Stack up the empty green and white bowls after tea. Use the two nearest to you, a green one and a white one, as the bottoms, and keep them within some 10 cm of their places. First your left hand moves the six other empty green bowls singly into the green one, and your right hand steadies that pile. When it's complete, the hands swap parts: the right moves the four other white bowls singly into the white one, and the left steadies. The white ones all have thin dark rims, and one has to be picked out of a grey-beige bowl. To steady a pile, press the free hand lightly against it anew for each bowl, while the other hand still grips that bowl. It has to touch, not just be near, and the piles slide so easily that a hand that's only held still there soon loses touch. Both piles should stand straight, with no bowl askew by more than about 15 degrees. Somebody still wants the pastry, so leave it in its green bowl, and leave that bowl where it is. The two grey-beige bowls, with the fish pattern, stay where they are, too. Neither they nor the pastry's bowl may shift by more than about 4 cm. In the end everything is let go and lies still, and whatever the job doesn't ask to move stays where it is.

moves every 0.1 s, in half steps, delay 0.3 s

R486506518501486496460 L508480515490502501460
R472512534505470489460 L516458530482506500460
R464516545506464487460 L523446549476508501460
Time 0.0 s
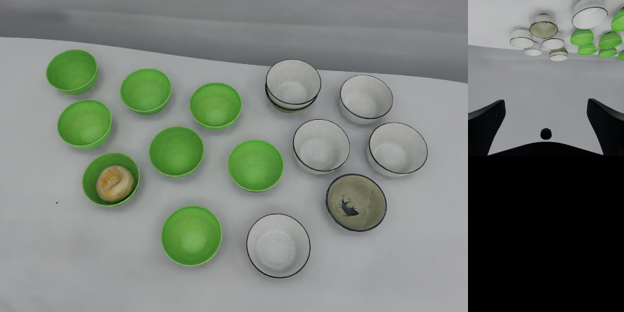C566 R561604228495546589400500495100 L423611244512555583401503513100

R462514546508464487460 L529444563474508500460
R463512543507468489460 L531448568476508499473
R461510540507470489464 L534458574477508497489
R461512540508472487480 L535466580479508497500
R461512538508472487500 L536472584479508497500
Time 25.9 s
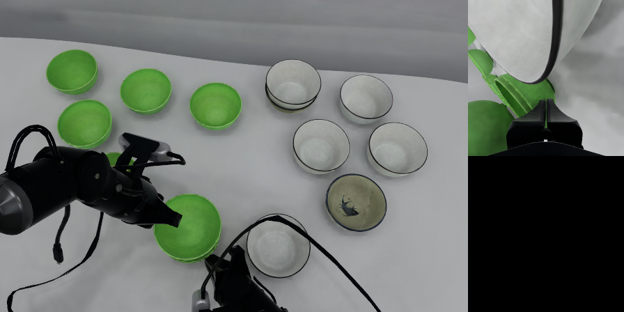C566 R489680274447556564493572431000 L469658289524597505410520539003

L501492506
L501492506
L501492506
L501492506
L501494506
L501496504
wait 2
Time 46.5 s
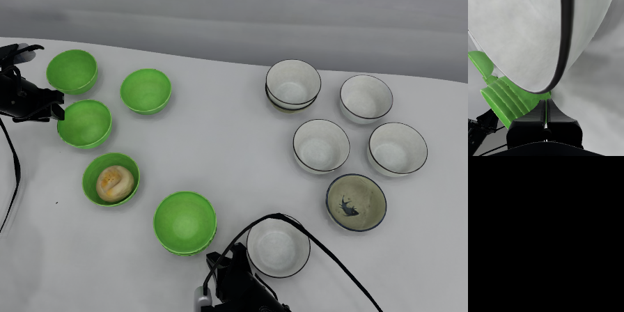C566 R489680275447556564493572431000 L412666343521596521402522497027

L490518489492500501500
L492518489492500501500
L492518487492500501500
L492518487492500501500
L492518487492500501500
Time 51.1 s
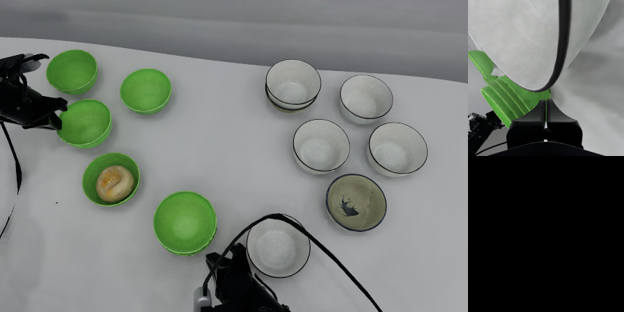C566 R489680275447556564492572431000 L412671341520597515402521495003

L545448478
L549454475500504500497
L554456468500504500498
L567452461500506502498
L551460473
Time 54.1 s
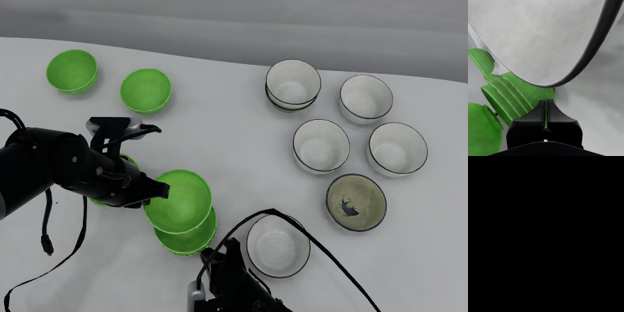C566 R486679277447556564492572431000 L465652294522597510404521516003

R497504510 L511494490
R499504510 L509492495
R499504510 L508490499
R499504510 L506488503
R499504510 L505488503
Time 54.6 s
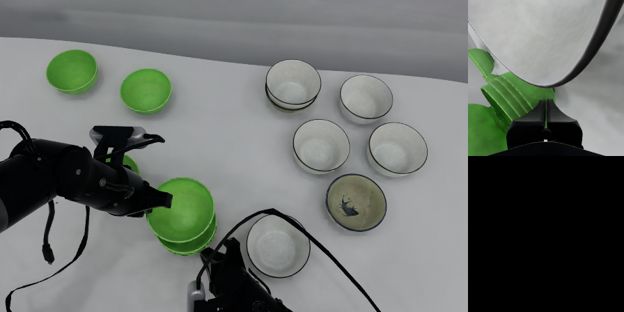C566 R486679277447556564492571430000 L465653292522597510404521517003

R499504510 L505488503
R499504506 L505488503
R498504502 L505490503
L505490503
L505492503
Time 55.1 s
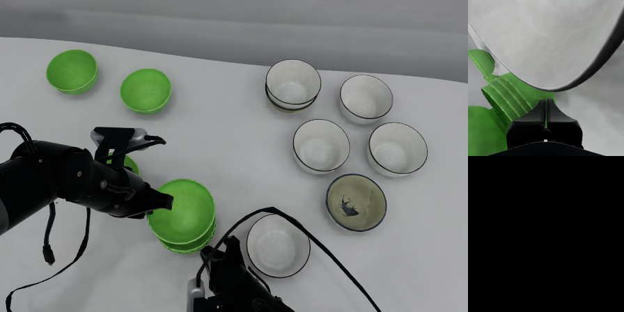C566 R486679278447556564492572431000 L466653291523597510404521518003

L504492501
L502492502
L502492502
L502494502
L502494502
L502494502
L502494502
L502494502
L502494502
L502496502
hold
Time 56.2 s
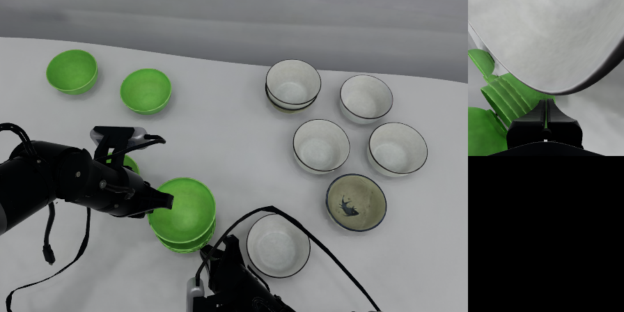C566 R486680278447556564492572431000 L466652291523597511404521518003

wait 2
R500500502 L496518503504500501498
R499500504 L491538505505500505498
R497500505 L489552506505500505498
R497500505 L488560504503500506498
R497498506 L490556501
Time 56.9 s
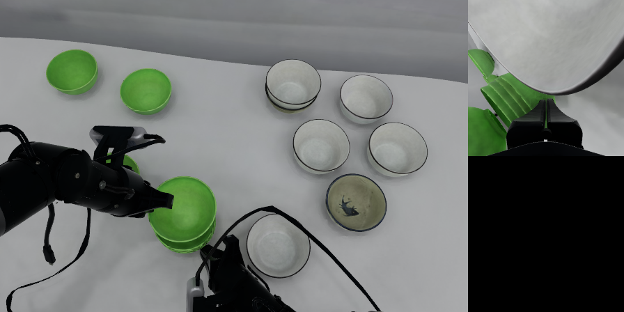C566 R486680278447556564492572431000 L466652292524596513404521518003

R497496506 L494548501
R497496506 L496536501
R497496506 L498528500
R497496506 L498522498
R497496506 L498516498
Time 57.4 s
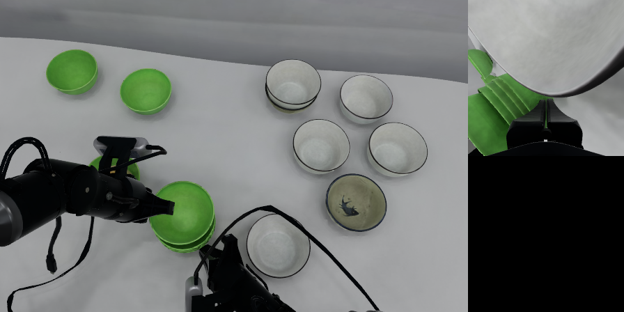C566 R486680279447557563493571430000 L465661293522596516403519518003

R499494506 L495514497
R499494506 L495512497
R499494506 L495512497498502502514
R499494506 L495512497498502502511
R499494506 L493496495498502502507
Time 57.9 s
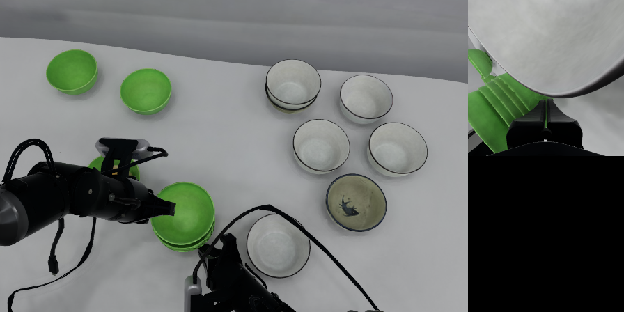C566 R485681279447557563493571430000 L465662293522596516403519518003

R499494506 L489480493
R502494502 L489474522496496503515
R504496499 L487474550496492503515
R507496495 L486484577498488502508
R509494493 L483500583496486503500
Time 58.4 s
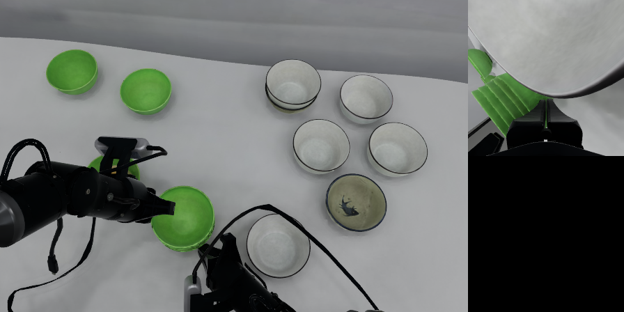C566 R485681279447557563493571430000 L465660293523596517404520518016

R513496490 L480514579494486503500
R513496488 L476518578494486503500
R512496486 L475520580494486503500
R510496486 L473522580494486503500
R509496489 L477522552495490505500
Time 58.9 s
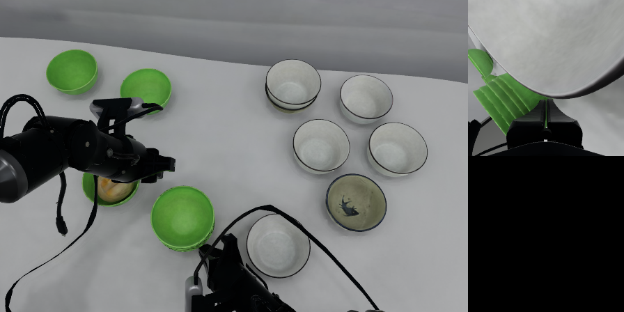C566 R486680279447556563493572431000 L465655310523595521403521510027

R505494491 L472524550495490505500
R503494494 L466526559495488505500
R503494494 L464526574496486503500
R503494494 L466524549495488505500
R503494494 L462528548495488505500
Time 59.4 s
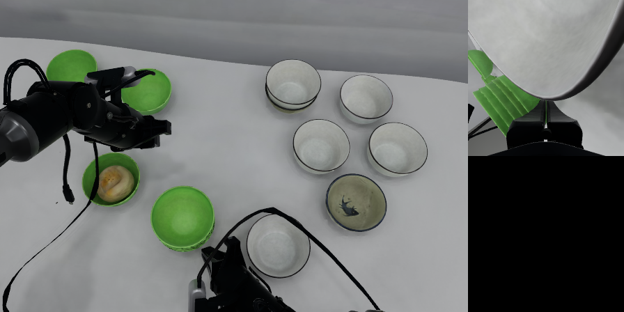C566 R487681278447556563493572431000 L462657324522595524403522501027

R503494494 L457530554495486505500
R503496494 L453534567496484503500
R501498496 L460530546494488503500
L454532545495488505500
L448534549495486505500
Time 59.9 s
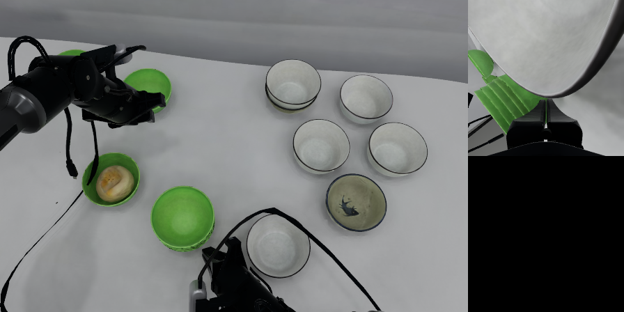C566 R487680277447556564493572431000 L458659338520594527403523492027

L445536556497486505500
L455534538495488505500
L454534531495490505500
L457532524495490505500
L459532522494492503500
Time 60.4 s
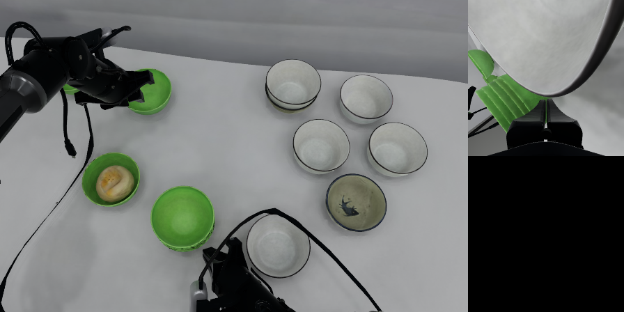C566 R487680277447556564493572431000 L451662350518594530404523483027

L462530517494492503500
L467530513494494503500
L469528508495494505500
L473526506495494505500
L475524505495494505500
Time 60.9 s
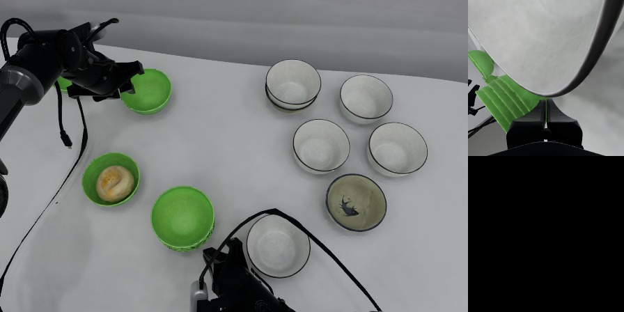C566 R488680277447556564492572431000 L445665356516594531405524477027

L473524506495496505500
L473524506494496503500
L474524502494496503500
L479522497494498503500
L483522494495500505500
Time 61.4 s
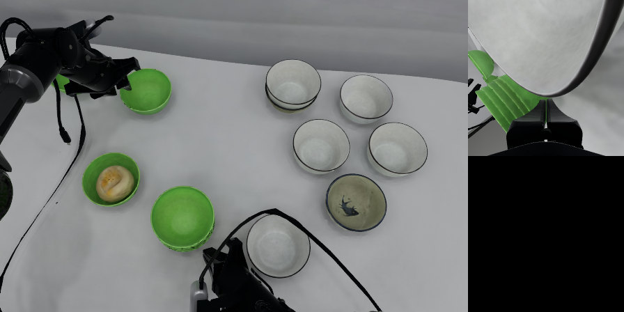C566 R488680277447556564492572431000 L443666359515594532406524474027

L485520494495500505500
L487520494495500505500
L487520494494500503500
L487520494494500503500
L487520494495500505500
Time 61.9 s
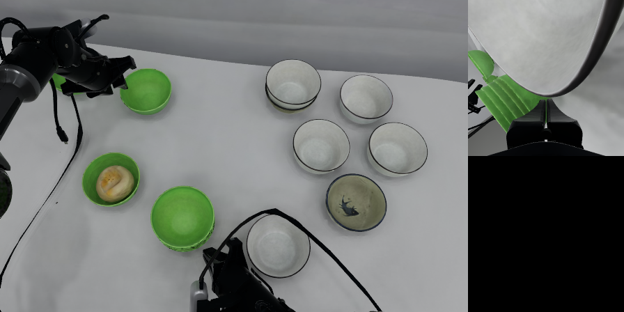C566 R488680277447556564492572431000 L441667360514594532407524473027

L487520494495500505500
L487520494495500505500
L487520494494500503500
L487518494494500503500
L487520494495500505500
L487520494495500505500
L487520494495500505500
L487520494494500503500
L487520494494500503500
L487520494494500503500
L487520494495500505500
L487520494495500505500
L489516493
L489512495
L489512495
L491510495
L491512495
L490530497
L488548500495498505500
L488556502495498505500
L491554505497498505500
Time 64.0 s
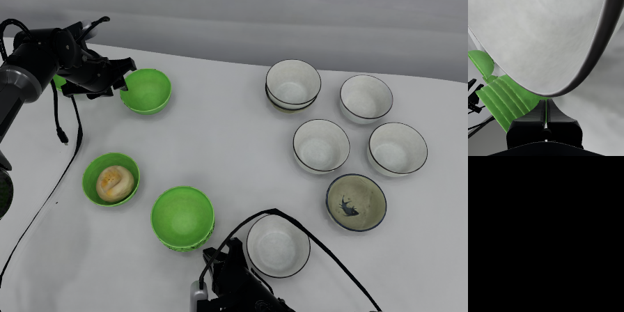C566 R488680277447556564492572431000 L441668359514594531406523473027

L493538505
L493526507
L495516505
L495510505
L494508503500500502473
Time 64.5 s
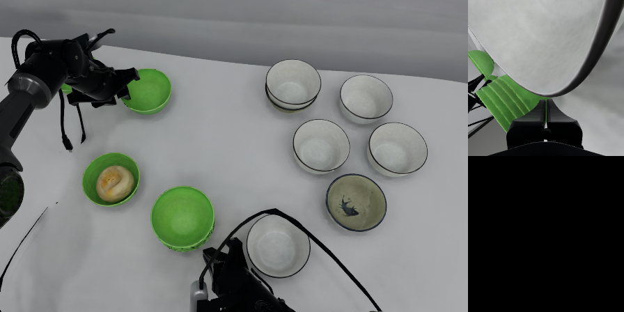C566 R488680277447556564492572431000 L440676359513595529406521472027

L494508501498500502473
L494510501498500502486
L494510499
L494510497
L494510497
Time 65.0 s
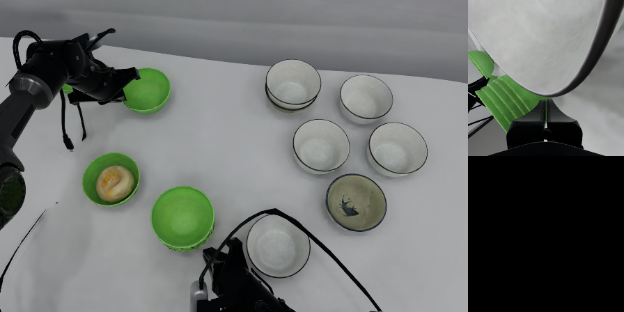C566 R488680277447556564492572431000 L440676360513595530407521472003

L494490489
L497470480
L505452463494502503497
L514434452
L520428455
L528428450502504502497
L529432448502506502497
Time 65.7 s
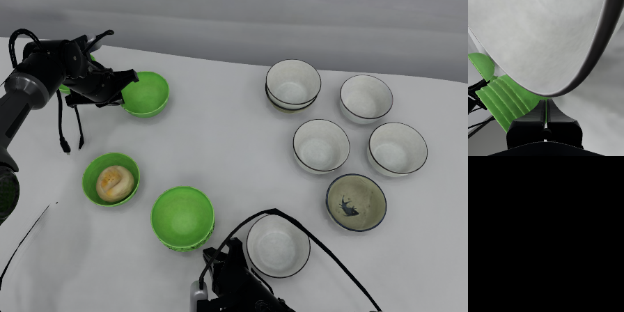C566 R488680277447556564492572431000 L440674356512596527406520471003

L530436441502506502497
L523450459
L524454456504504499497
L525454448504506499497
L528450438504506501497
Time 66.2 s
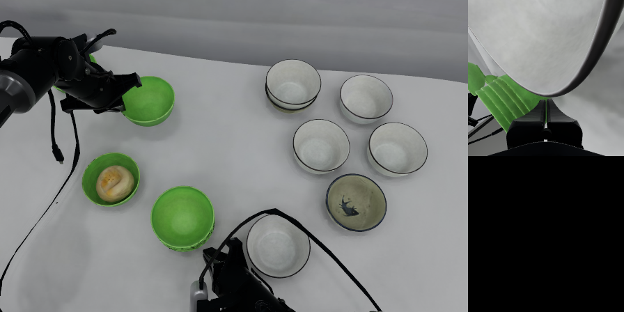C566 R488680277447556564492572431000 L446661344513596524405519474003

L524458452504506501497
R499498504 L526462452504506501497
R497498506498500498500 L525464444504508499497
R495498509 L527464430504508499497
R493500509 L521468447506506499497
